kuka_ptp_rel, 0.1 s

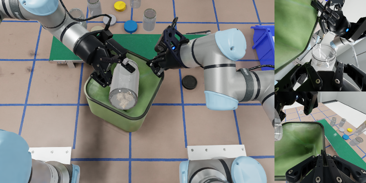R joints 93 -112 131 -130 -57 -54, 375 -76 274, 28 55 -79, 89 -46 0, 6. L joints -94 -92 -99 -153 37 46, 255 5 388, -64 -76 -14, 32 -42 85, 75. Camera 0 -5 926, 38 -3 -93, -2 -100 3

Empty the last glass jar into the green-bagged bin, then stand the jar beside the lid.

R: GRIP(0.2)
L: PTP_REL {A1 0.00, A2 -0.05, A3 0.01, A4 -0.22, A5 0.03, A6 -10.10}
L: GRIP(34.5)
